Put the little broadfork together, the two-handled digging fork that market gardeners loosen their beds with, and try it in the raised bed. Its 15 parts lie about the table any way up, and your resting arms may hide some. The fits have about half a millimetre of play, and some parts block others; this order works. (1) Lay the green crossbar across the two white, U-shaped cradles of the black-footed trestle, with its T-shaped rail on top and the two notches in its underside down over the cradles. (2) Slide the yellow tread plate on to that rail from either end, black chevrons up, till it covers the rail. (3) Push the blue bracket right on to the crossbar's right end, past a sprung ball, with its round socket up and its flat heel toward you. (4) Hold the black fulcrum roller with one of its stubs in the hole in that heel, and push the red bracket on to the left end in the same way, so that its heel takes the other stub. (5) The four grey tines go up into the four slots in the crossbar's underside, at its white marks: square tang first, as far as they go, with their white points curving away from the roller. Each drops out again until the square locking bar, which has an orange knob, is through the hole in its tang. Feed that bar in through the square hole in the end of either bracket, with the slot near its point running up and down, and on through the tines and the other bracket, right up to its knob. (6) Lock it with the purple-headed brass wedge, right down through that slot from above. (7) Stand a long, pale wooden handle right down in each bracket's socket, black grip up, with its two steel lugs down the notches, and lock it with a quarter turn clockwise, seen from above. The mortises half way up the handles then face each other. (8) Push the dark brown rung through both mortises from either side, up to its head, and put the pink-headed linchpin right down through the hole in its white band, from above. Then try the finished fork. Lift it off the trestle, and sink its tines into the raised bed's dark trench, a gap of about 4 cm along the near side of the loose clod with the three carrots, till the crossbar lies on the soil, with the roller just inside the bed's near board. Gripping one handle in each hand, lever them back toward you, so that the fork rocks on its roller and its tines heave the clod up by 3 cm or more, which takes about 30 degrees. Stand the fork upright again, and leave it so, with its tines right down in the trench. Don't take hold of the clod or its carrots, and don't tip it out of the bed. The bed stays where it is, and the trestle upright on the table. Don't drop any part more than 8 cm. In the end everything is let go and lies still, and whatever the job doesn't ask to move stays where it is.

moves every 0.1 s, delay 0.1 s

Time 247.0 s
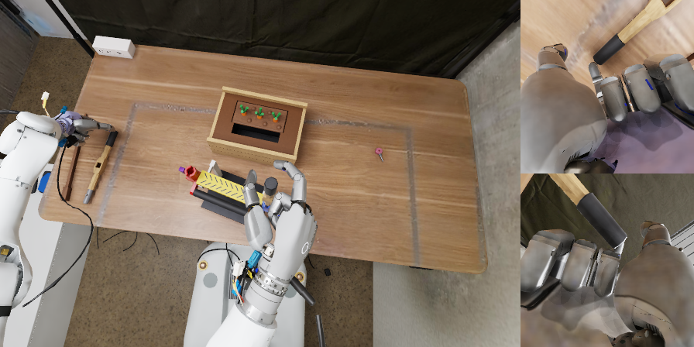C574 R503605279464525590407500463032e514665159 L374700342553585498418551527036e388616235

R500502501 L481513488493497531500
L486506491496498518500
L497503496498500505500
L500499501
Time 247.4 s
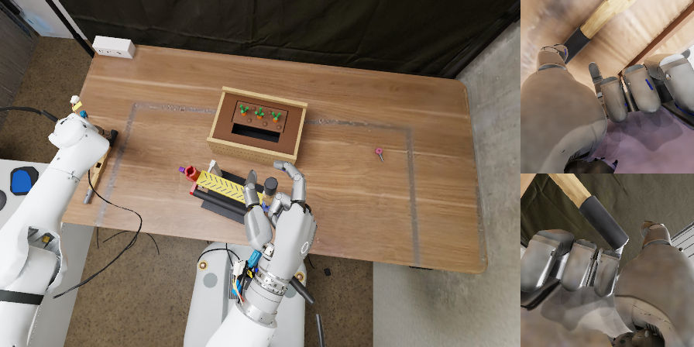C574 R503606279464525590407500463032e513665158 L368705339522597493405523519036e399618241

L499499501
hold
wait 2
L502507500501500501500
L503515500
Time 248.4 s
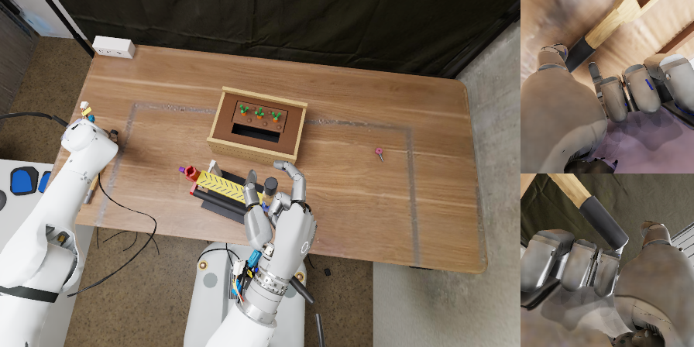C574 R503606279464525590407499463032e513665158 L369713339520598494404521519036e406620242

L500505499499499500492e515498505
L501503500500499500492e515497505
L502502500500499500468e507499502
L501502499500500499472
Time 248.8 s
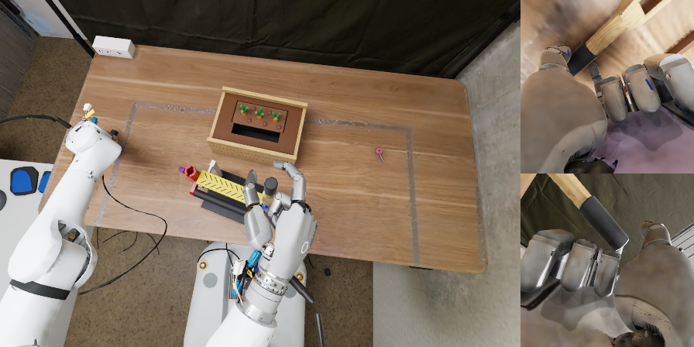C574 R503606279464525590407499463032e513665158 L369715339520598494404521518025e411620243

L500501499500500500483
L500501499500500500483
L501501500500500500483
L501495500
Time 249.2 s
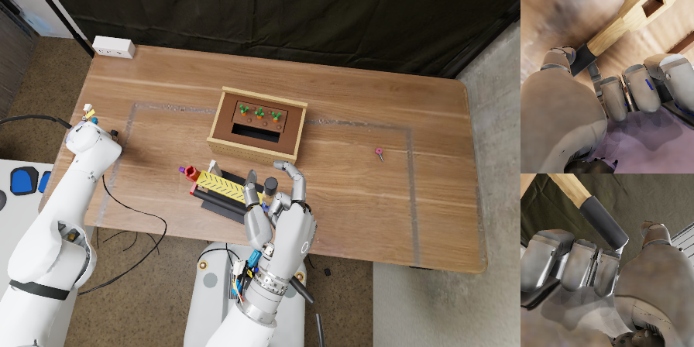C574 R503606279464525590407499463032e513665158 L369715339520598495404521518020e410620243

L500489499
L500477500
L500469500
L501478502
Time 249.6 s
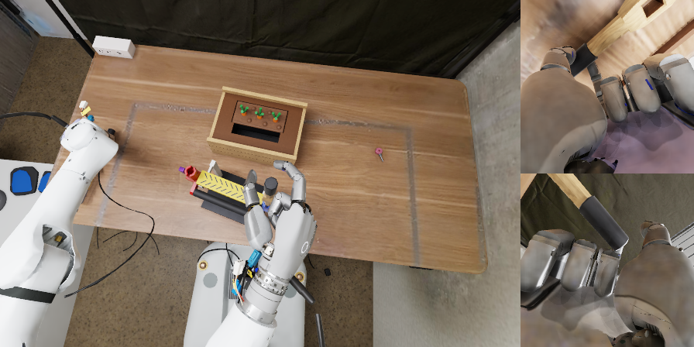C574 R503606279464525590407499463032e513665158 L369709338520598494404521518020e403620241

L501491503
hold
hold
hold
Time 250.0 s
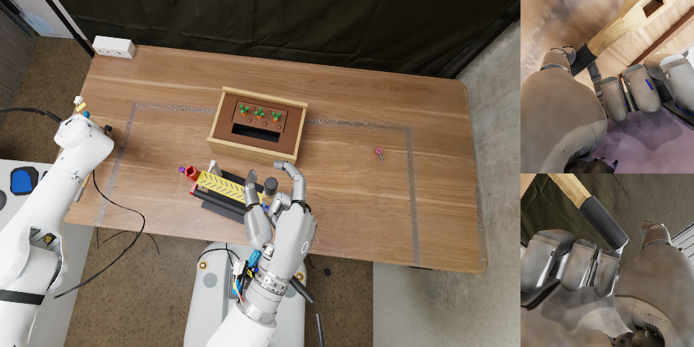C574 R503606279464525590407499463032e513665159 L370705339520598494404521518020e399618241

hold
R511485508504501500500 L510488513505501498490
R523471517508501500500 L520476527510502497490
R531453523512500499500 L528463536515502496490
R533444525514499498500e512500540 L530458537517502496490
R525436526515496496500e517498548 L529453535519502496490
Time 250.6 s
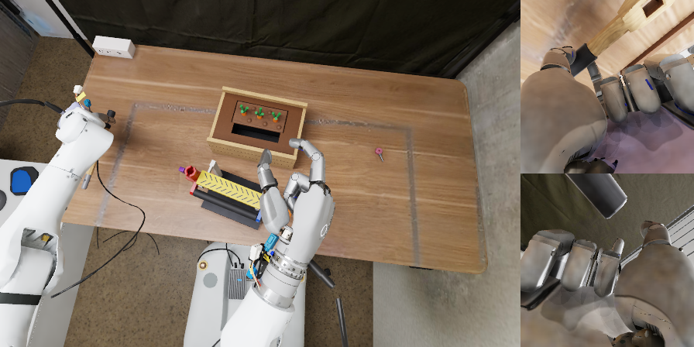C574 R510593287463515591408504461032e516665168 L378694350523597509405521524020e398618240

R517435527515493495500 L528450532519502496490
R498439532513487492500 L527447527520502497490
R485447537509484489500 L527445524520501498490
R471469541503480487500e532481555 L528446515521502499490
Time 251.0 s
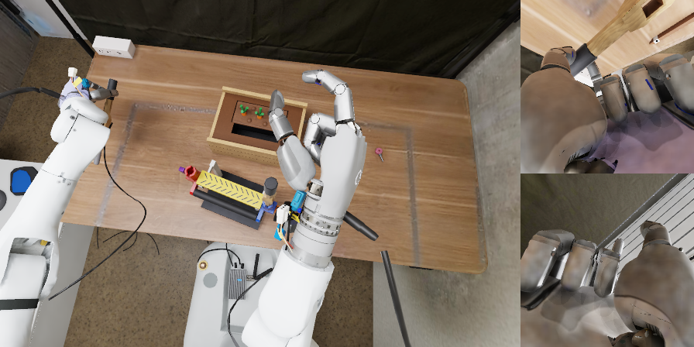C574 R509571299448504585417519448032e524663188 L389673363527590535406516532020e395622237

R462486543498477487500e531479550 L531445510522502500490
R462511542492477488500 L535448499523503501490
R465525540489478489500 L539449492523503503490
R470542535486478492500 L542455482521503504490e499526480
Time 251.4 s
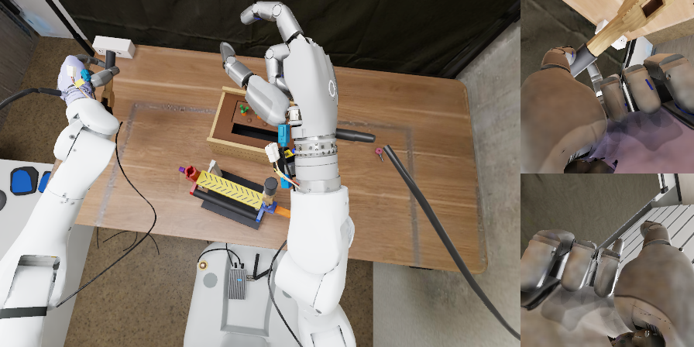C574 R492570315423520561445527421032e535655206 L401649366526575561407502537020e394630231

R474549530483478495500 L545458477520504504490e501524481
R479558523480479497500 L545462472518505503490
R482561517479479499500 L544464468517504502490
R486564508477479502500 L543466463516504501490
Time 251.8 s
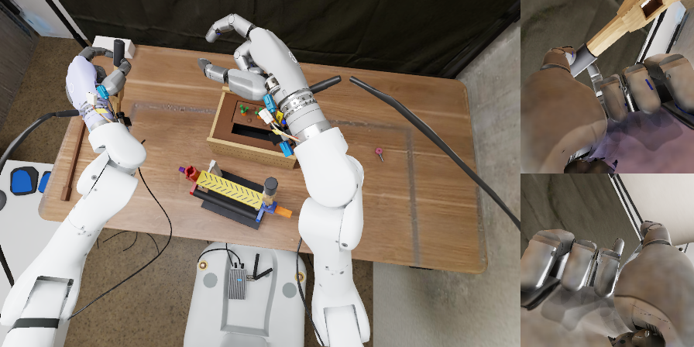C574 R479591325410536524477506403032e540650213 L418631356526556579409486540020e395640224

R489566503475480504500 L543467461516505501490
R490566495474481507500 L541469457515505499490e515528476
R489566489472481509500 L540471454514505498490e519529474
R487565482471482510500 L536475451512505495490
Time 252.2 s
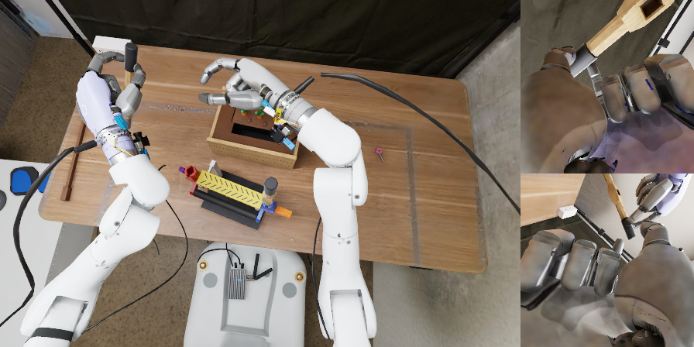C574 R472618323406529483508470405032e542647216 L434616340530537588412476541020e398649215

R486563477470484511500 L533475449512505494490
R484557472471486511500 L530476445511506491490
R483554470472487510500 L529479443510507489490e521526462
R485543473477490507500 L524485441507508485490e526528451
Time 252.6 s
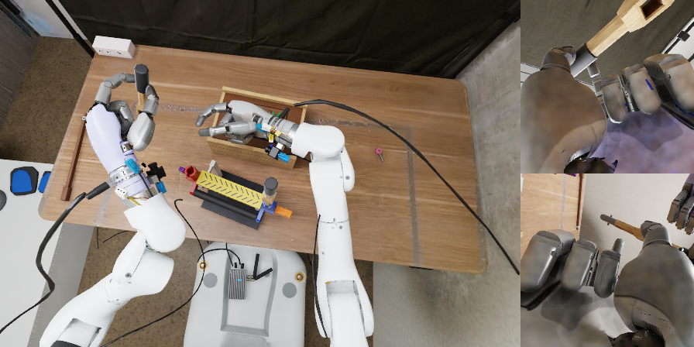C574 R466641313411501455535439429032e541646217 L447605320539518590412478543020e403658204

R487535478481493505500e502501499 L521494440504510480490
R492516488491496503500e507500500 L515504450500510479490
R497511496497499499500 L511511459497511479490
L505510478497507487490e518509460
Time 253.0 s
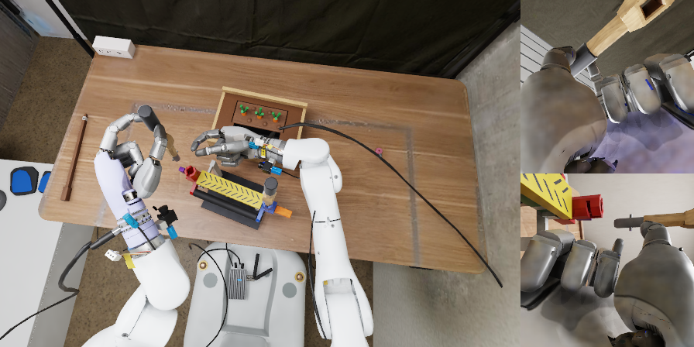C574 R462652305416485448545429447032e541646217 L455603298554501584416498554020e411666186

L499504492499501496490e513504479
L497501499
hold
hold
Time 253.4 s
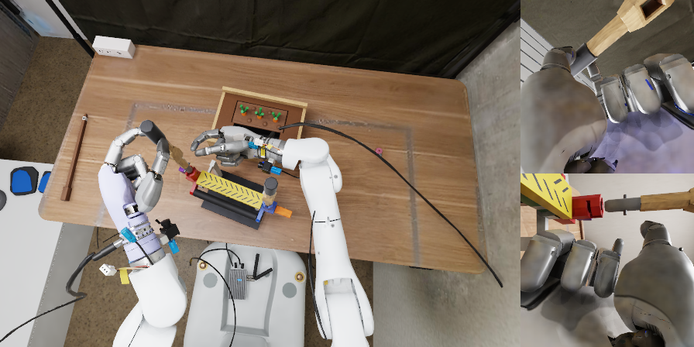C574 R462652305416485448545429446032e541646217 L455604295557499582418505557019e416668177

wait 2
L499501500500499499490
L500502500500498499490
L501505500e515502488
L501508500e516502483
L500512500
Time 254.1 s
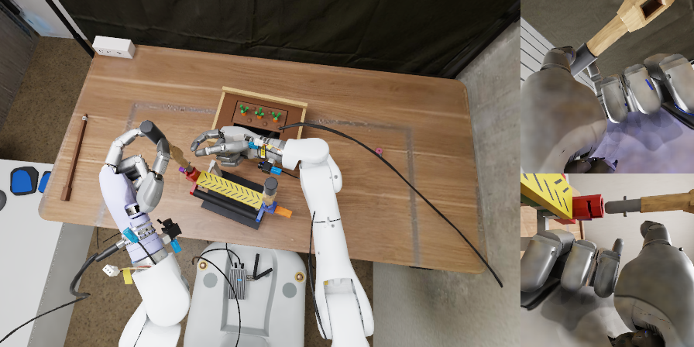C574 R462652305416485448545429446032e541646217 L455605295556498583417505556019e418669175

L499511500
L500507500
L500508501e511500488
L500508501e512500486
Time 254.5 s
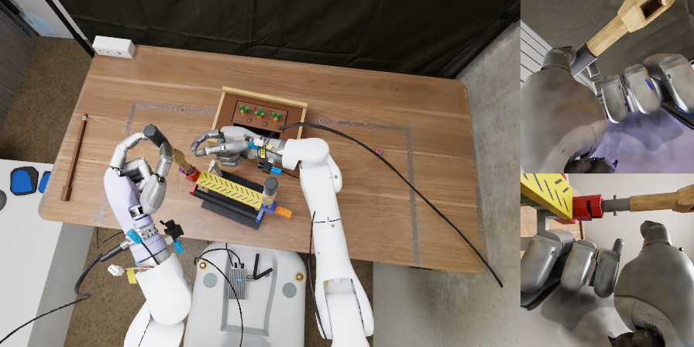C574 R462652305416485448545429446032e541646217 L455608295556498583417506556019e420669171

L499509500
L500505500
L500502500
hold
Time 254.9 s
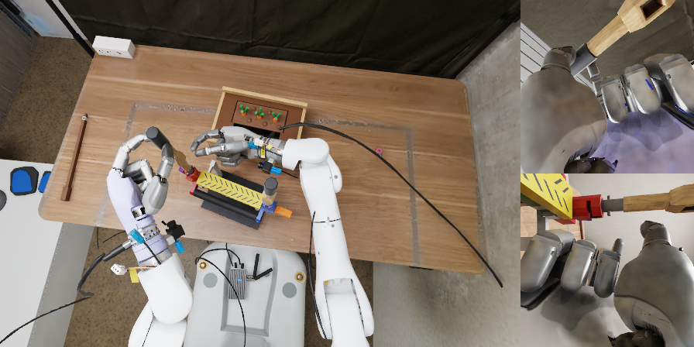C574 R462652305416485448545429446032e541646217 L455610295556498583417506556019e422669167

hold
L500505501
L500509501
L500511501
L500510501e508499489
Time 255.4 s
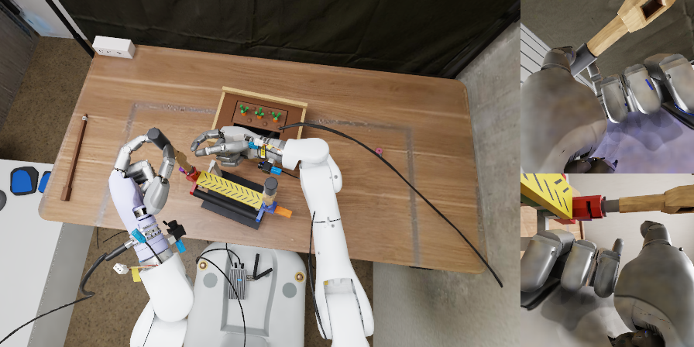C574 R462652305416485448545429446032e541646217 L455612295556498583417506556019e422669166

L500508500e510499489
L499509500
L499509501
L499508501
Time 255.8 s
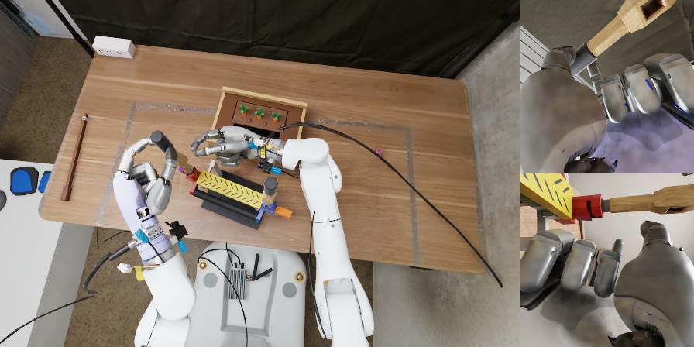C574 R462652305416485448545429446032e541646217 L455615295556498583417506556019e424669162

L499505500
L499502500e506500497
Le506500498
hold
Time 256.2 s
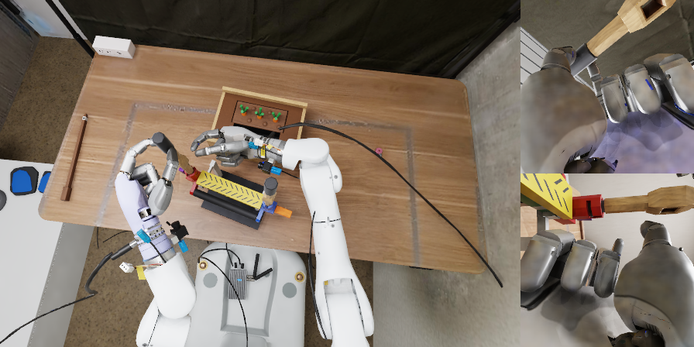C574 R462652305416485448545429446032e541646217 L455616295556498583417506556019e424668161

hold
hold
L500501500499510500490
L500501501499520500490
L495501500500524501490
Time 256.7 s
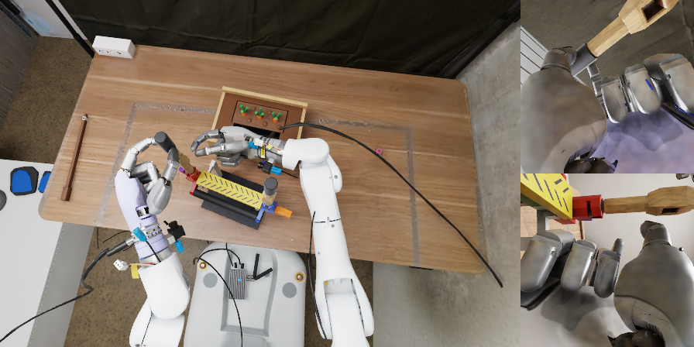C574 R462652305416485448545429446032e541646217 L456616295564498577424507564019e421668160

L494501500500524501490
L492501500500523501490
L492501501500523501490
L492501503500523501490
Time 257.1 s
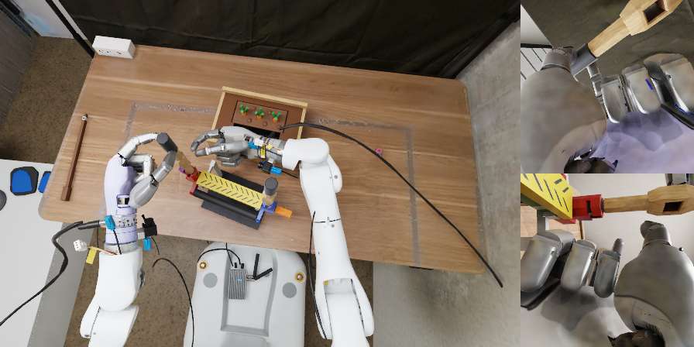C574 R462652305416485448545429446032e541646217 L457616295588498548452507588018e406666159

L493501504500523501490
L493501505500522501490
L494501505500523502490
L494501506500523502490
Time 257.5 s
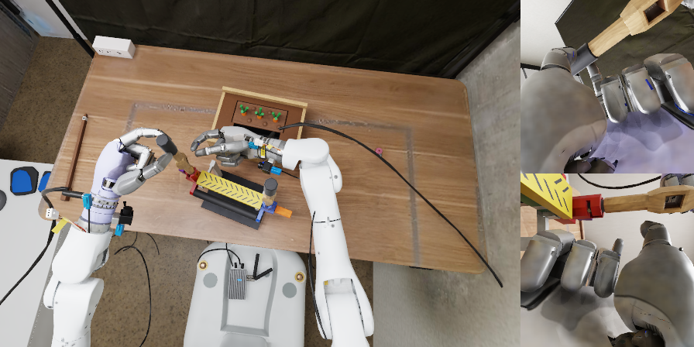C574 R462652305416485448545429446032e541646217 L457616294599498514486506599018e396663168

L494501507500523501490
L495501507500523501490
L497501507500523501490
L499501507500524501490
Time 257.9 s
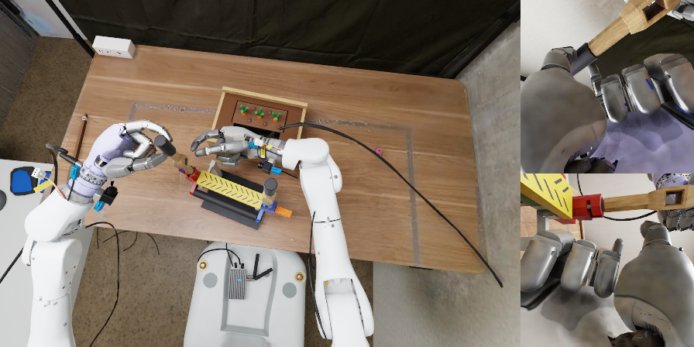C574 R462652305416485448545429446032e541646217 L455616294598499479521506598018e390658184

L500501506499524501490
L500501506499524501490
L501501506500524501490
L502501506500514501490
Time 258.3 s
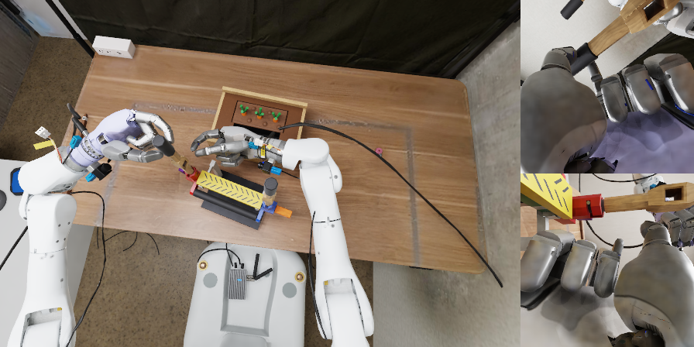C574 R462652305416485448545429446032e541646217 L455616294584500446554505584018e390651204

L503501505499504501490e498491512
L502501501e496496501
hold
hold
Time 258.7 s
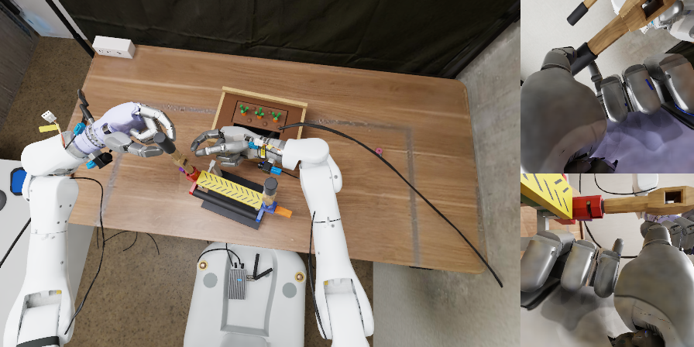C574 R462652305416485448545429446032e541646217 L455616296580500440560506580018e390647212

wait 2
L501501500500500500517
L501501500500500500517
L501501500500500500513
hold
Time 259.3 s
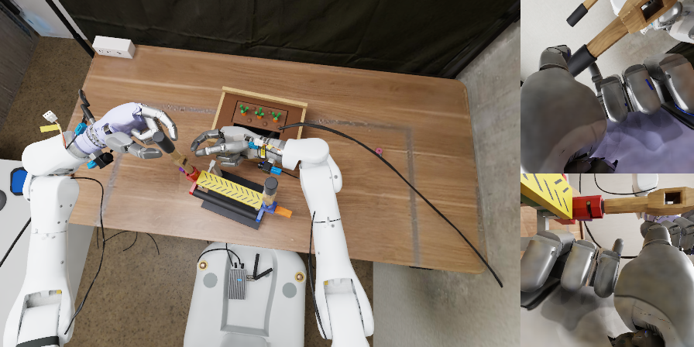C574 R462652305416485448545429446032e541646217 L455616296580500439560507579030e390647212

hold
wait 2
L492491506
L485483512
L480476516
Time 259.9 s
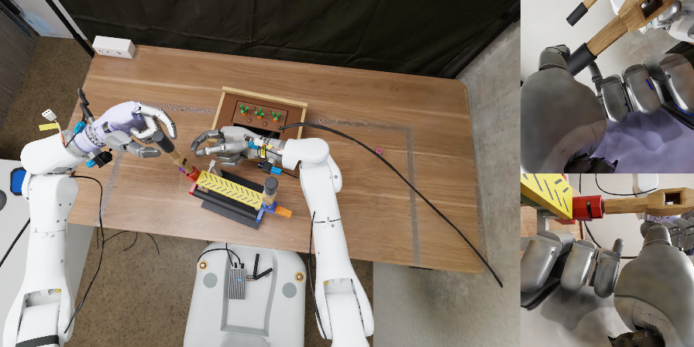C574 R462652305416485448545429446032e541646217 L454615297579500439561507579031e390646213

L480475517
L477496508499499510500e476475505
L474515499498497520500e462471492
L466537497495494530500
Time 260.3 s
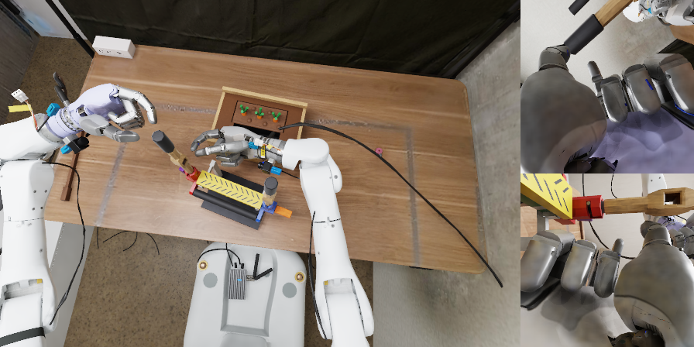C574 R462652305416485448545429446032e541646217 L445611302580507440559513580031e385638217

L462549498492492535500
L456552503490489533500
L454550507489487529500e469464479
L453550511489484525500e475467481
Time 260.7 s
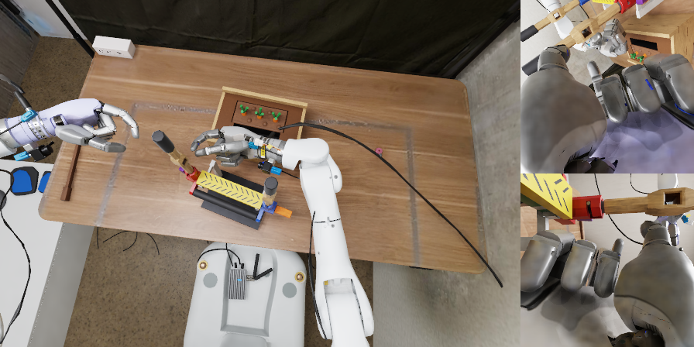C574 R462652305416485448545429446032e541646217 L429630303578536449534543583031e370626210

L452550512489483524500
L452549511490482521500
L452546512491481519500
L451547511492481517500
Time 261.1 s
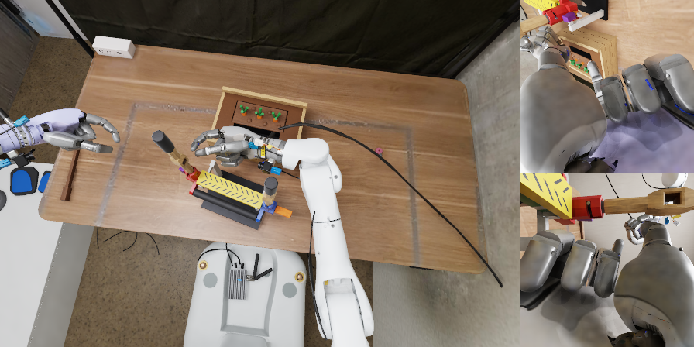C574 R462652305416485448545429446032e541646217 L409650309575555463496560580031e363616204

L452547511493480516500
L451547508493479516500e500506495
L451546505494480516500e502511497
L453544503496479516500
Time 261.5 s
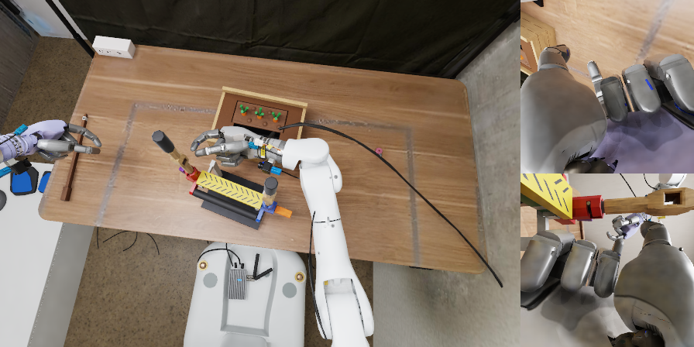C574 R462652305416485448545429446032e541646217 L388669314568570479458561567031e361615201

L452544500496479517500
L452546493496479518500
L453546489496479518500
L454543481496478520500
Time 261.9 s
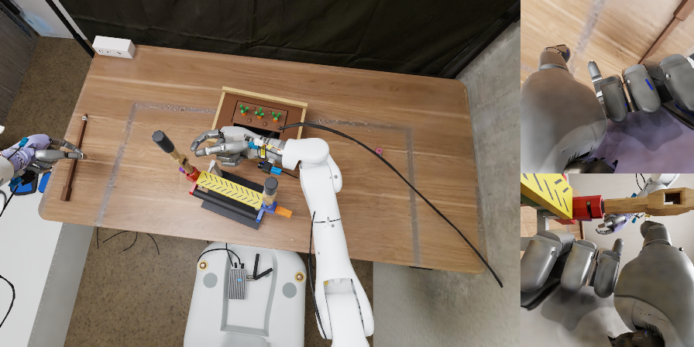C574 R462652305416485448545429446032e541646217 L365686314552585495425548545031e363620200

L455541475496478523500
L462534466495479525500
L470530459495481525500
L487516477497490515500
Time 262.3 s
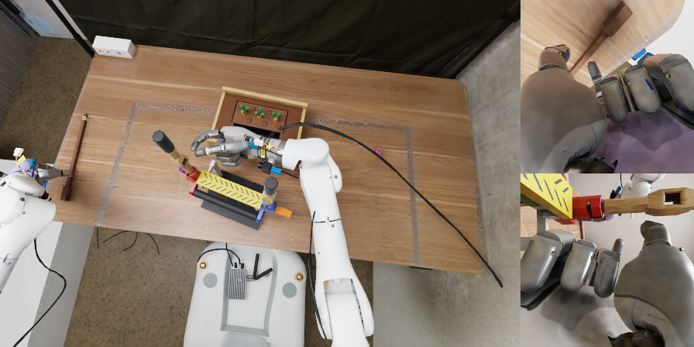C574 R462652305416485448545429446032e541646217 L346700304521598502404521518031e368630201

L485513469496487517500e555567493
L483515455494484522500e564567492
L488513460495486518500e553552493
L495512467495489513500e540537494
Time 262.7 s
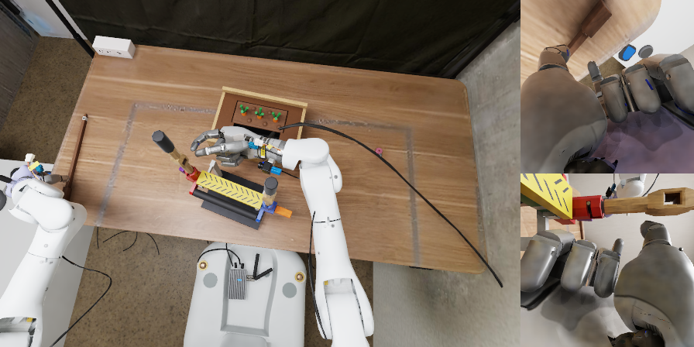C574 R462652305416485448545429446032e541646217 L341702300505600502401505509031e378644200

L500511476496493507500e526522496
L503508489498497502500e511509498
L500502497
hold
